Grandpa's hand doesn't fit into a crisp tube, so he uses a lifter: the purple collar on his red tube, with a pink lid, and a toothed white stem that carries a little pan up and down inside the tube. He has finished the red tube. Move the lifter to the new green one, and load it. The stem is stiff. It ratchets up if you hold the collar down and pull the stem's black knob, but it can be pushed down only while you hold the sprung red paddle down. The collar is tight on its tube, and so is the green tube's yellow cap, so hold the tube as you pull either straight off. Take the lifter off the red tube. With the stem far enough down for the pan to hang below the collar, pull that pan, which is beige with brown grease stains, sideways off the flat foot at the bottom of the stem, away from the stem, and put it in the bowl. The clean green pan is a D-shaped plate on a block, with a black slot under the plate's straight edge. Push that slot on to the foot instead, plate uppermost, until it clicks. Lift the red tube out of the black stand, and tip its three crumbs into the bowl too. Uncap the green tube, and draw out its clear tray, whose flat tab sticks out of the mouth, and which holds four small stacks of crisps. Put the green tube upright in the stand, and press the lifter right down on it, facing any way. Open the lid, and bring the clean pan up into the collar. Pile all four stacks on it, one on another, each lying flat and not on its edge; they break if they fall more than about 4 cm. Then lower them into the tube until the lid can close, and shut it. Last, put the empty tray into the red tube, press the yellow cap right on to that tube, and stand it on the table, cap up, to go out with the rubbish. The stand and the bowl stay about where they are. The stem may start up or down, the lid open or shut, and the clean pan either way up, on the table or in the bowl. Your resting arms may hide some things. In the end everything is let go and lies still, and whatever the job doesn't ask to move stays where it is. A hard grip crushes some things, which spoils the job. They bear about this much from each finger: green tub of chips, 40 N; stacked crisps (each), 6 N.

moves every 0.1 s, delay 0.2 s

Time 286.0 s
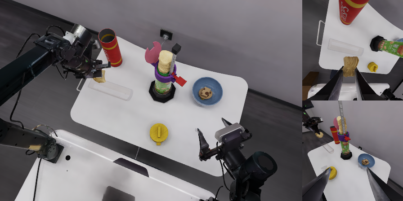C573 R553673286463534586592501539087 L457683332524597507597476501026

L537460494503482486500
L538460497504482486500
L540461499505482486500
L540462501505482486500
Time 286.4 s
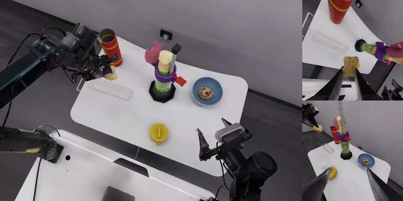C573 R553673286463534586592501539087 L470668328537591517590460519026

L541463503506482486500
L542465504506482486500
L542468506506483485500
L541470508506483485500
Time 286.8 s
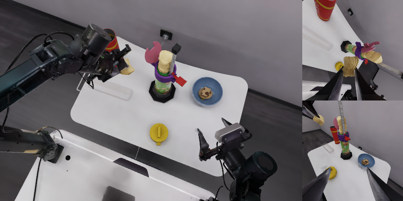C573 R553673286463534586592501539087 L485654327547583531577445533026

L538473510506484485500
L532478510506486487500
L525481509505489489500
L517486507504493492500
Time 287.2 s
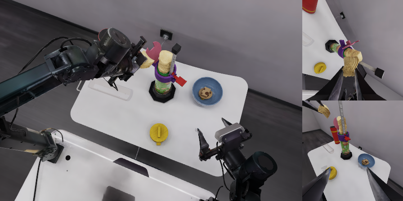C573 R553673286463534586592501539087 L499646328552572545560431541026

L514488507504494493500
L514489506504494494500
L515489506503494494500
L512489506503495494500
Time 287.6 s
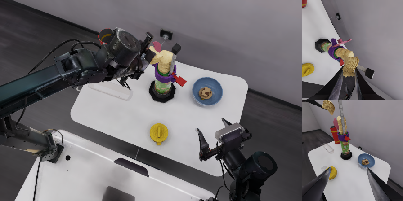C573 R553673286463534586592501539087 L505643329554567552550425543026

L510490505503496494500
L510490504503496495500
L510491504503496495500
L510492505503496495500
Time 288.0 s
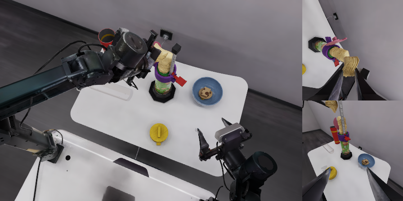C573 R553673286463534586592501539087 L508641330555563555545422544026

L508492505503497496500
L506493504502498497500
L503493502502499497500
L503494502502499498500
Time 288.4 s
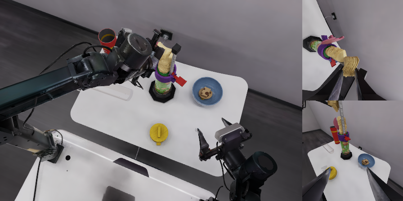C573 R553673286463534586592501539087 L511640331555561558541420544026

L502494502
L502494502
L502494502
L502495502
L502495502
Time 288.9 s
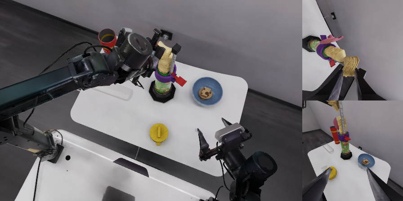C573 R553673286463534586592501539087 L511640331555560558541420544026

L502496502
L502496502
L502496502
L502496502
L502496502
L502496501
L501496501
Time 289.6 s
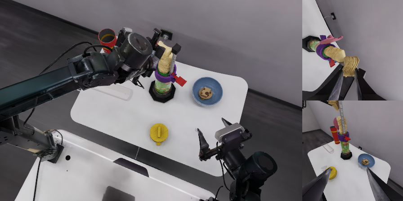C573 R553673286463534586592501539087 L511639331555560558540420544026

L500498501
hold
hold
hold
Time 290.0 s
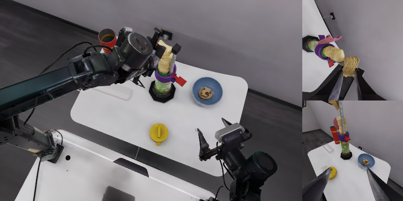C573 R553673286463534586592501539087 L512639331555559559540419543026

L504504504
L507508507
L509513509
L509514509
L509513508
L509512506
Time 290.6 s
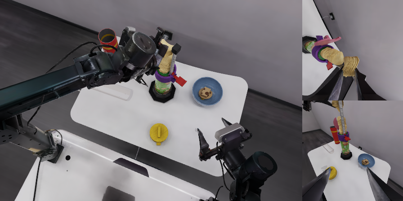C573 R553673286463534586592501539087 L514642334555558560539419543026

L506511503
L504510501
L502509499
L502508499
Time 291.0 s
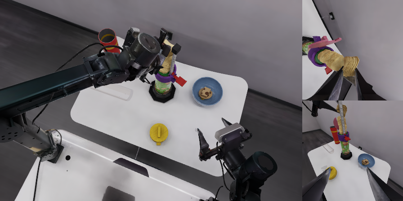C573 R553673286463534586592501539087 L516646336555558560539419543026

L502505499
L501503499
L500503499
L500502498
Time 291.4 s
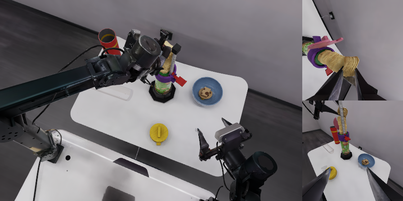C573 R553673286463534586592501539087 L516648337555558560539419543026

L500502498499501500512
L500503498499501500512
L500502498499501500507
hold
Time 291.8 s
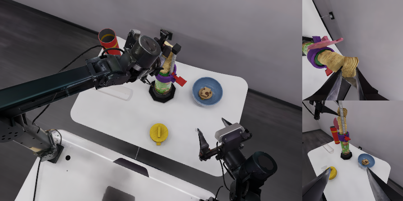C573 R553673286463534586592501539087 L516648337555558560539419543034

L501500498
L501500498
hold
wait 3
L498497496
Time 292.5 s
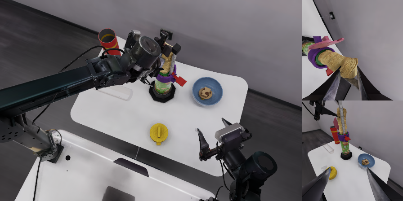C573 R553673286463534586592501539087 L516649337555558560539419543038

L495494493
L493493492
L492494492
L491495492
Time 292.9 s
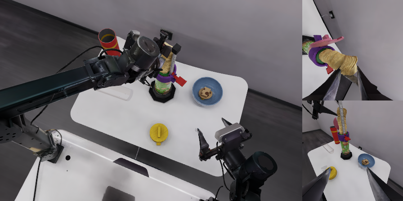C573 R553673286463534586592501539087 L516647335556558559538418543038

L490494491
L484488485
L478483480
L484489487
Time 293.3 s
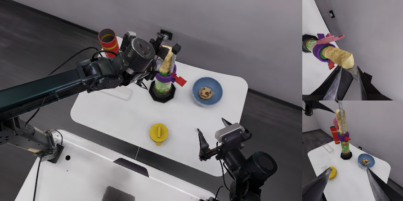C573 R553673286463534586592501539087 L513644331557558559539418543038

L491498497
L497505501499499503500
L498504501
L498503501
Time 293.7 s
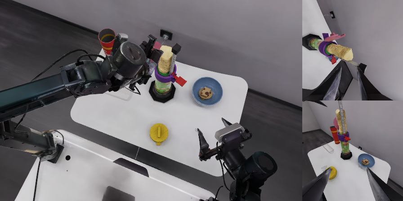C573 R553673286463534586592501539087 L509639327557557559538418543038

L498502501
L498502501
L499502501
L499502502
L499502501
L499502501
L499502501
L499502501
L499502501
L499502501
L499501501
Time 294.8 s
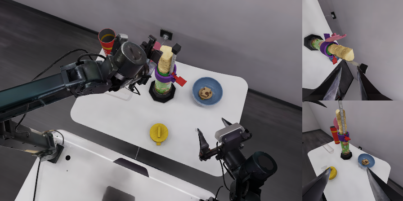C573 R553673286463534586592501539087 L509640327556559558539419544038

hold
hold
R494496513500495500475 L497494501505501503491
R488491526500490500475 L495488500509504506491
R485486532501487499486 L494484499511506508495
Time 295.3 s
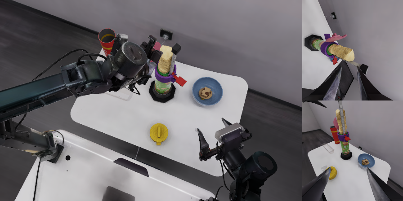C573 R553673287462534586592502540082 L508640327555559559540419543036

R484486533502487499466 L494482499512506508500
R482489533502486500467 L495483499512506509500
R482491533502486500481 L496484499512506509500
R481492532502486499467 L498484499511506509487
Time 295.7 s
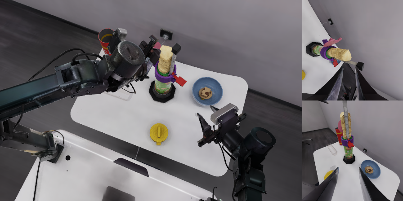C573 R547670299449535579584503554041 L507635327554556563549418530029

R480494532502486499470 L499484499511506509487
R479496531502486500484 L500485499512506510493
R479498530501487500500 L502490499511506511500
R478499530502487500500 L503490500511506511500
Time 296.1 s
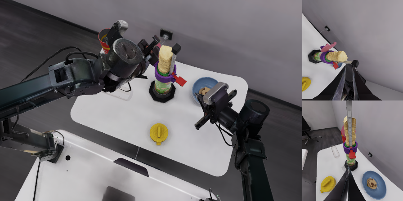C573 R540668312437535569574502567000 L507628327553552566559421515017

R478501529501487501500 L503490500511506510500
R484508518500490501500 L505489500513507512500
R490513508500494501500 L508487500515508514500
R494514502501497500500 L509488501516509515494
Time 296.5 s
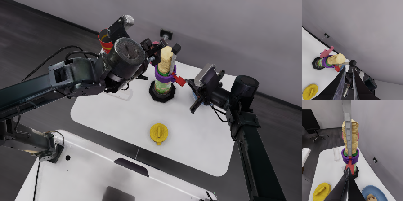C573 R532669324427534559563501577000 L508623326552550569569428500017

R496512500 L509490502516509515494
R497511499 L511491502516509515486
R498511499 L512490502516509514489
R498511499 L512493503516509514500
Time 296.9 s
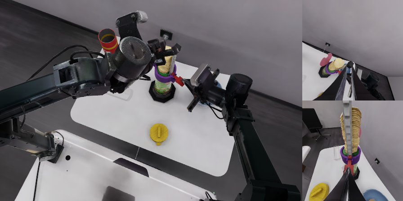C573 R530674326425534557561501579000 L512619327551546572580443480007

R499513499 L512495504516509515500
R499510499 L512498504516509515500
R499504499 L512500504515510515500
R499502498 L511503505515510514500
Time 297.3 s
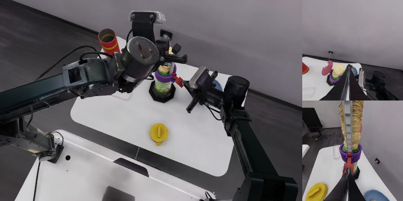C573 R530678326425533557560501580000 L517618328551542575585464462000

R499502498 L511506505515510514500
R499502498 L510508504513509512500
R499502498 L509507503510508509500
R499502498 L507507503507506507500
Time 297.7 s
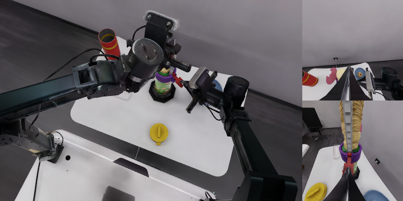C573 R530678326425533557560500580000 L521620329552539576584488448000

R499502498 L505504502505505504500
R499502499 L504504500503503502500
R499502499 L503505499
L502504499
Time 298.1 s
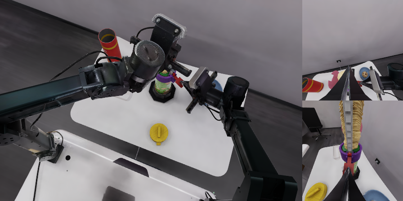C573 R530678326425533557560500580000 L522624330553538576582501442000

L502504499
hold
L501496499
L500495499
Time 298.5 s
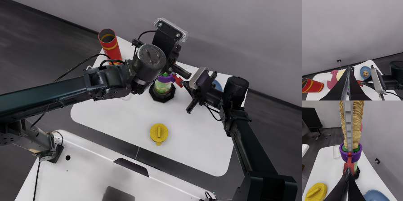C573 R530678326425533557560500580000 L523627330553538576581502442000

L500496499
L500497499
L501498499
L501498499
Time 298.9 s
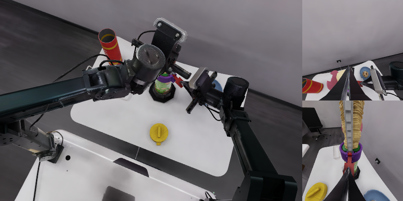C573 R530678326425533557560501580000 L523627330553537576581501442000

L501497499
L501497499
L501498499
L501497499
L501497499
L501497499
L501497499
R500501500 L501502499
R500502500 L501506498
L501517498500501500500
L501525498500501501500
L501525499
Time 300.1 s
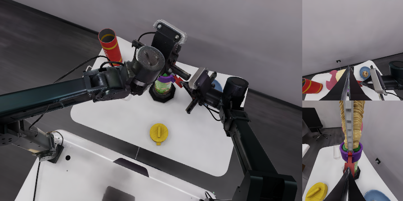C573 R530679325424533556560501580000 L523629330554537576581501442000

L501523499
L501520500
L501519500
L501520500
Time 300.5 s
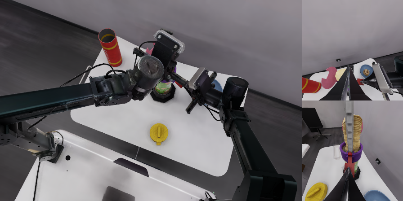C573 R530679325424533556560501580000 L523638330554537575581502441000

L501520500
L501521499
L501522500
L501523500
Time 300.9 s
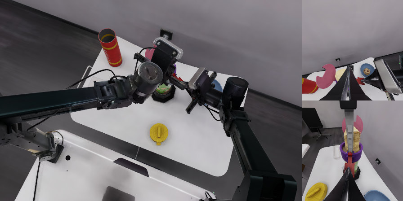C573 R530679325424533556560501580000 L523644330554537575581502441000

L501523500
L501524500
L501524500
L501524500
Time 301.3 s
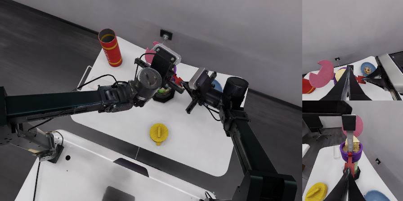C573 R530679325424533556560501580000 L523651329554537576581501441000

L501524500
L501516500
L500509500
L500503500
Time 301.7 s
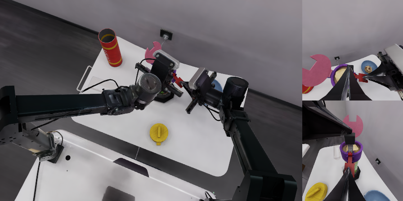C573 R530679325424533556560501580000 L523659329554537576581501441000

L500502500
R501489500 L500495500
R501477499 L500487500500500500500
R500467499 L500482500
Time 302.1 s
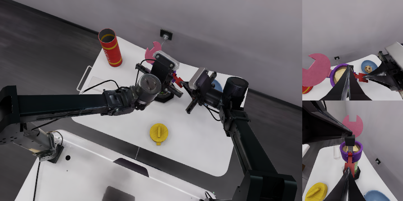C573 R530679325424533556560501580000 L523659329554537575581501441000

R499461499 L499480500
R499474499 L499488500
R498485499 L498497499
R498491499 L499502499
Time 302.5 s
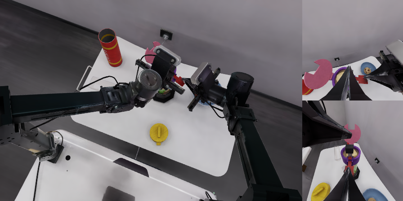C573 R531670325425535557561502579000 L524652330555536576581501441000

R498490500503498501500 L499502499
R498490500503498501500
R498489500503498501500
R498489500503498501500
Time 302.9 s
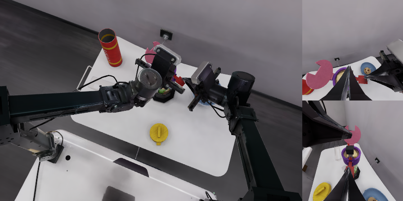C573 R531670325425536556561503579000 L523652330555536575581501441000

R498489500503498501500
R498490500503498501500
R498490501503498501500
R498490501504498501500
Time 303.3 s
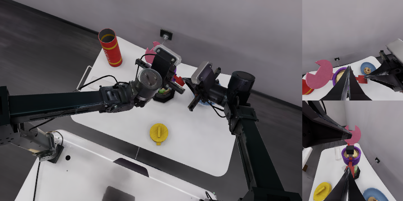C573 R531670325425536556561503579000 L523652330555536575581501441000

R498490500504499501500
R498490500503499501500
R498490500503498501500
R498489500503498501500
